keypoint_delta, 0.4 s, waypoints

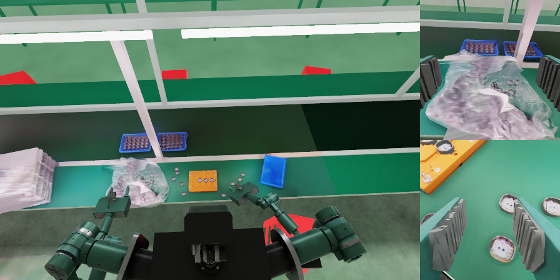R 144 1383 584, -42 67 61, 82 0 58, 38. L -483 1156 478, -3 36 93, 100 -4 5, 80. Camera 1440, 0 82 57, 100 1 0

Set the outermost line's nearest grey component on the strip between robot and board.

R515508495508502505502502497 L500500500496500500504500500
